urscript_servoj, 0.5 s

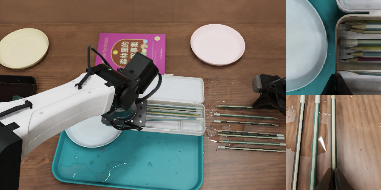R joints -22 135 97 -65 -34 -113, 394 -308 26, 4 58 -81, 100 -5 1, 5. L joints -35 103 70 -47 -8 -31, 312 61 92, 23 1 -97, -6 -100 -2, 2. Camera 1 -14 729, 52 5 -85, 4 -100 -4
servoj([-0.3873, 2.3521, 1.6843, -1.1269, -0.5862, -1.9772]) # right
rq_move(242) # right
servoj([-0.6145, 1.7940, 1.2257, -0.8149, -0.1458, -0.5352]) # left
rq_move(249) # left

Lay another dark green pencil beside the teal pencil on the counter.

servoj([-0.3881, 2.3634, 1.6571, -1.1118, -0.5773, -1.9754]) # right
rq_move(251) # right
rq_move(255) # left
